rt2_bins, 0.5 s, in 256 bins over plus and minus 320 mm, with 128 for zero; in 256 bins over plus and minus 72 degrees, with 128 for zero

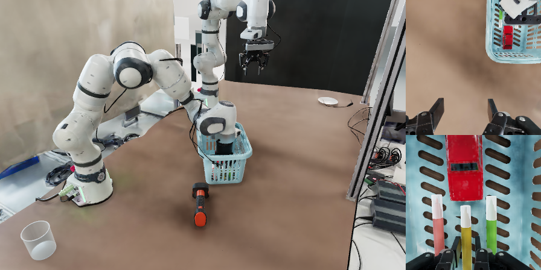R 430 -130 28, 0 0 -100, 83 55 0, 23. L 427 169 422, 0 0 -100, -82 -57 0, 63. Camera 882 -1126 857, -43 75 -50, 87 49 0

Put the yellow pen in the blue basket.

0 127 130 161 128 128 128 186 128 128 128 128 128 128 74
